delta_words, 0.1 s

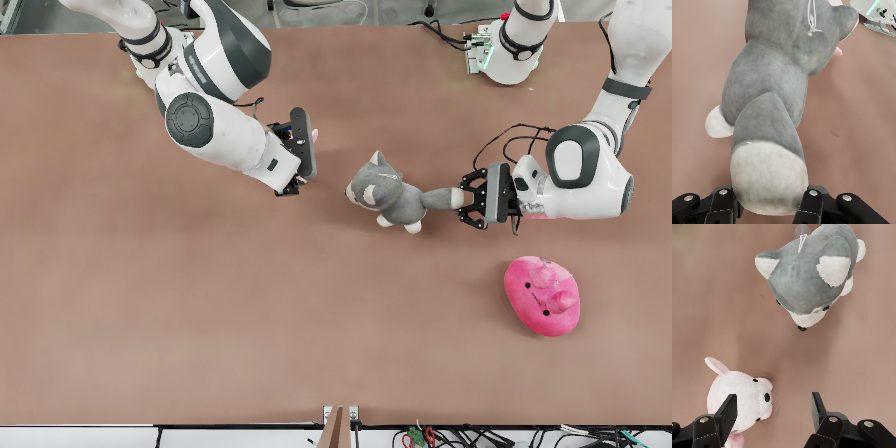R -104 758 399, 29 92 27, 14 24 -96, 66. L 252 896 382, -70 66 27, 8 -31 95, 42. Camera 1041, -3 94 34, 100 3 0

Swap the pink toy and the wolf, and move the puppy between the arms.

R right 1 down 1 near 2 tipaway 0 open 1 L right 50 up 4 away 6 tipaway 2 cw 3 close 39
